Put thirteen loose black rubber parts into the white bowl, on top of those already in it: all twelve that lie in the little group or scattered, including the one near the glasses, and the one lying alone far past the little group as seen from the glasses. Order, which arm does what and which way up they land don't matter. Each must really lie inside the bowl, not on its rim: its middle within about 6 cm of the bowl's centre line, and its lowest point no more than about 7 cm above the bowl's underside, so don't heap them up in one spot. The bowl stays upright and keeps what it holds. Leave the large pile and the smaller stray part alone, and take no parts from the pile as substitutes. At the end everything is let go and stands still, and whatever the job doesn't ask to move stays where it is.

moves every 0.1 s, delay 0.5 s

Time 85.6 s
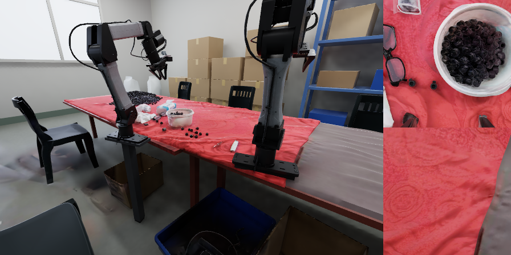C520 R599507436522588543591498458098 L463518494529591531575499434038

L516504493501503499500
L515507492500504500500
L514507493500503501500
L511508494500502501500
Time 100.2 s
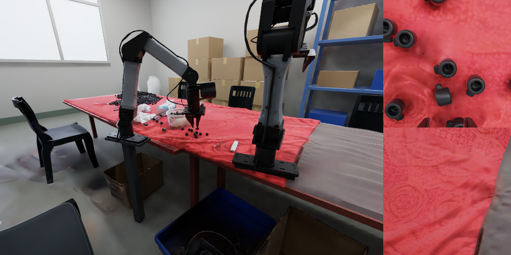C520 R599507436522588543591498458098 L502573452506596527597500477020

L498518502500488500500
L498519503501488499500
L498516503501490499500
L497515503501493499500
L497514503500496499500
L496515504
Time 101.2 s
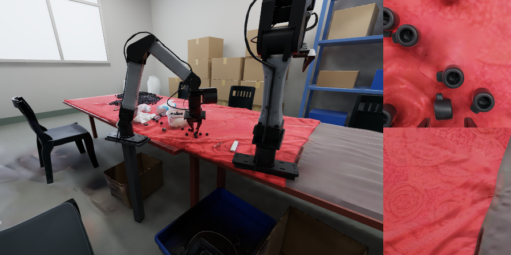C520 R599507436522588543591498458098 L502579453503596527600500491020

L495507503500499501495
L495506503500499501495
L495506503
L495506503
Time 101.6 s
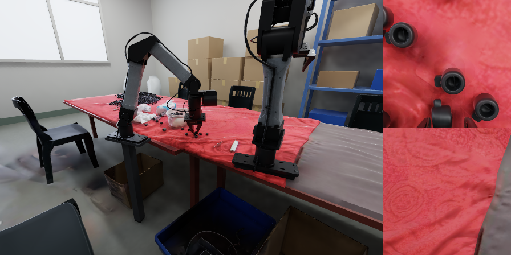C520 R599507436522588543591498458098 L503582453503596527600499491020

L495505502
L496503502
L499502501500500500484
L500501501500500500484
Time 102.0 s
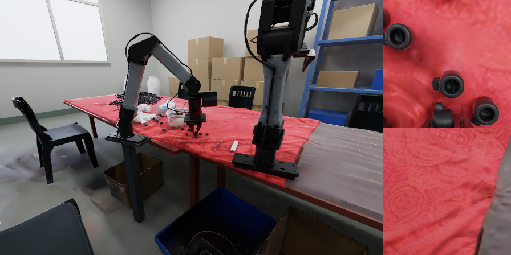C520 R599507436522588543591498458098 L503582453503596528600499491016

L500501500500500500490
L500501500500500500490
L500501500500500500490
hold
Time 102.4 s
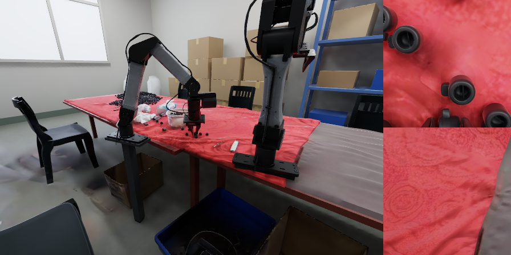C520 R599507436522588543591498458098 L501584454502596527600500492011

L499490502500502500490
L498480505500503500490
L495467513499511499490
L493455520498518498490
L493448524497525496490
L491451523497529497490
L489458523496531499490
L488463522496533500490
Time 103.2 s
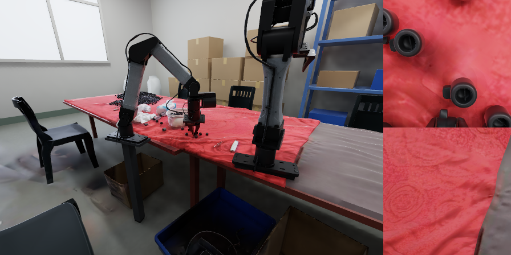C520 R599507436522588543591498458098 L500582455501596527600502490011

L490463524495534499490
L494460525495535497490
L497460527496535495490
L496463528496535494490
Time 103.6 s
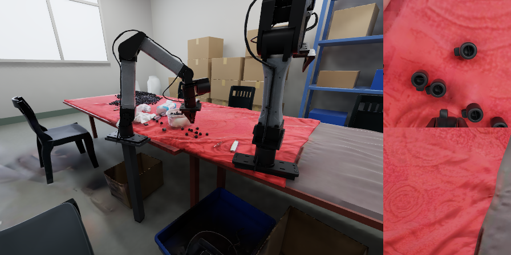C520 R599507436522588543591498458098 L498569467510596526596497471011

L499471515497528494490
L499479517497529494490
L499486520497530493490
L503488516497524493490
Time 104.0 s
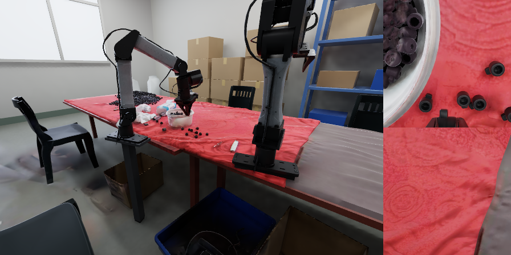C520 R599507436522588543591498458098 L492561479514597519586498448011

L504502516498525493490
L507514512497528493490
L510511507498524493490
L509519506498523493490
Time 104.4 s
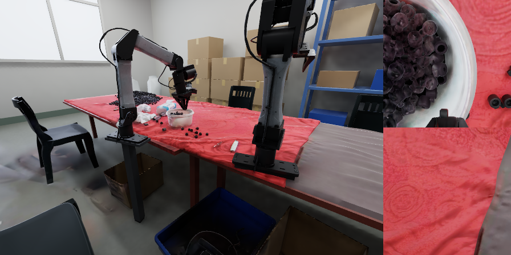C520 R599507436522588543591498458098 L488558487518598511571495430011

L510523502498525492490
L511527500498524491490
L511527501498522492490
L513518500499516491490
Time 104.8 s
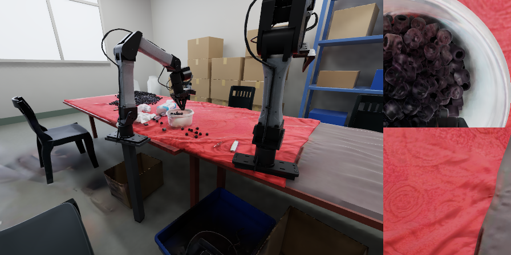C520 R599507436522588543591498458098 L485562494519598504557492418011

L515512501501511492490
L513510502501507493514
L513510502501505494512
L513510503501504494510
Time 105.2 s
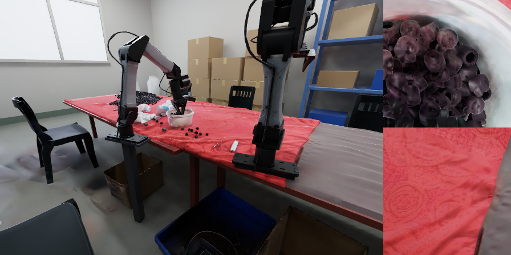C520 R599507436522588543591498458098 L484573494521598496540488409011

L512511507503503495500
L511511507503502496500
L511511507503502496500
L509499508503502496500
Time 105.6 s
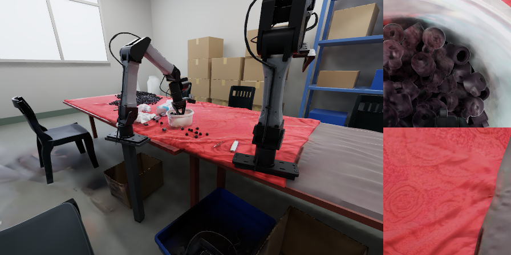C520 R599507436522588543591498458098 L485573492524597493533485407022

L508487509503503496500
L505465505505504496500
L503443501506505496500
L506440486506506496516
